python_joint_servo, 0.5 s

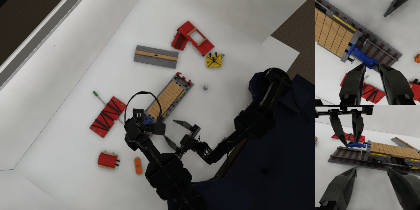R joints 84 48 17 96 -74 -37, 227 91 56, 96 -3 -29, 2 -99 16, 69. L joints -16 20 30 -11 38 141, 340 165 59, 1 -13 -99, -51 85 -12, 27. Camera 177 251 1280, 13 -17 -98, -80 -60 0
right.servo_j([1.472, 0.830, 0.299, 1.668, -1.286, -0.648])
right.gripper.move(0.069)
left.servo_j([-0.288, 0.341, 0.524, -0.196, 0.668, 2.462])
left.gripper.move(0.027)

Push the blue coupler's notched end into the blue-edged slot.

left.servo_j([-0.284, 0.350, 0.523, -0.208, 0.670, 2.462])
left.gripper.move(0.000)
